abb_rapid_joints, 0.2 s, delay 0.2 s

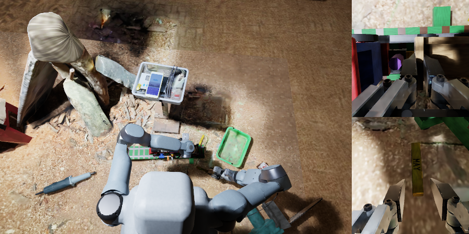R joints -13 34 -103 72 46 36 -6, 259 -260 30, 24 67 -71, 94 -34 0, 33. L joints 171 87 -89 -80 -152 -8 -57, 404 -80 122, 24 0 -97, 3 -100 0, 8. Camera 25 -30 1568, 40 1 -92, 3 -100 0
T_ROB_R: MoveAbsJ [-13.4,33.6,-102.8,71.7,45.9,35.8,-6.0], vmax, fine, tool0;
T_ROB_R: g_MoveTo 33.2;
T_ROB_L: MoveAbsJ [171.4,87.4,-88.5,-80.2,-151.6,-8.3,-57.0], vmax, fine, tool0;
T_ROB_L: g_MoveTo 8.1;

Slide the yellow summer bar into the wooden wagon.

T_ROB_R: MoveAbsJ [-13.5,34.7,-102.5,72.9,45.5,32.3,-3.5], vmax, fine, tool0;
T_ROB_R: g_MoveTo 34.2;
T_ROB_L: g_MoveTo 0.0;
